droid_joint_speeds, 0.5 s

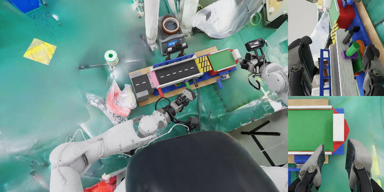R joints 5 1 -26 -90 -3 -3 17, 450 -531 142, 70 5 -72, 7 -100 -1, 32. L joints 39 -77 2 -90 122 0 -15, 329 -220 158, 36 -89 -28, -31 17 -94, 69. Camera 193 25 1044, 21 -5 -98, -25 -97 0

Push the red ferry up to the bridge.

[-0.03, -0.09, -0.04, 0.09, 0.04, 0.01, -0.10, 0.73, 0.00, 0.00, 0.00, 0.00, 0.00, 0.00, 0.00, 0.42]
